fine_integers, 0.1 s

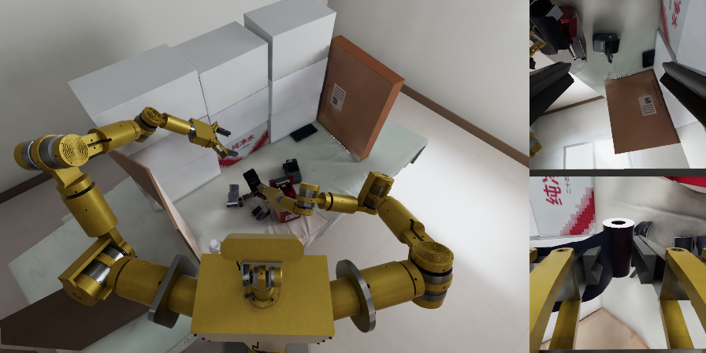R 473 43 157, 60 47 -65, -50 -42 -76, 28. L 562 139 382, 35 -56 -75, 92 35 17, 90. Camera -193 -15 1255, 56 2 -83, 2 -100 -1
47253,4334,15655,-21056,9886,-4787,2769,56215,13896,38234,14492,19702,-3471,9027

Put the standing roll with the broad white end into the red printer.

44318,2135,16592,-21372,10870,-3610,2342,56215,13891,38227,14492,19705,-3472,9100
